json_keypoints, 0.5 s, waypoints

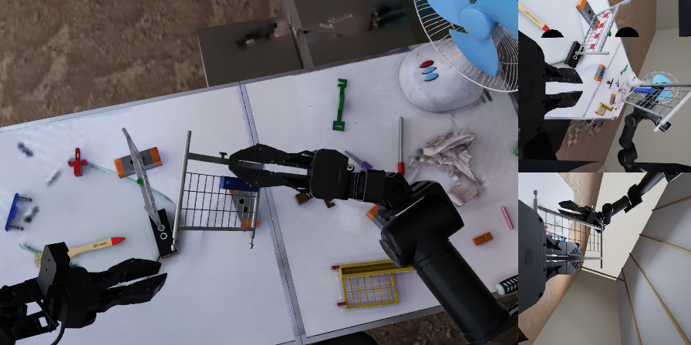R 450 -46 300, 41 90 13, 84 -43 32, 10. L 353 145 141, 7 -84 -54, -93 -25 28, 20. Camera 150 21 1112, 32 -11 -94, -33 -94 0
{"right": {"points": [400.5, -154.1, 284.0, 436.9, -39.3, 294.8, 462.3, -52.2, 304.5]}, "left": {"points": [345.4, 245.1, 206.3, 334.7, 139.4, 146.9, 372.0, 149.6, 135.7]}}

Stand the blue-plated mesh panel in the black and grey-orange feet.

{"right": {"points": [390.4, -133.8, 263.0, 439.9, -24.0, 264.3, 454.1, -32.4, 275.6]}, "left": {"points": [323.8, 259.6, 178.7, 314.6, 161.7, 107.0, 352.8, 173.2, 98.0]}}
